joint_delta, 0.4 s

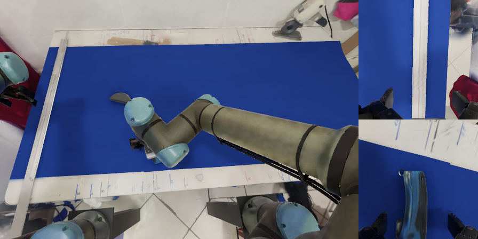R joints 128 -75 118 -133 -91 26, 302 88 46, 0 0 -100, -24 97 0, 88. L joints 104 -80 109 -119 -91 14, 469 573 134, 0 0 -100, 0 100 0, 88. Camera 92 22 760, 41 -7 -91, -8 -100 4

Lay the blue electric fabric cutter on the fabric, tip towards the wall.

R500423440637500499500 L500500500500500500499
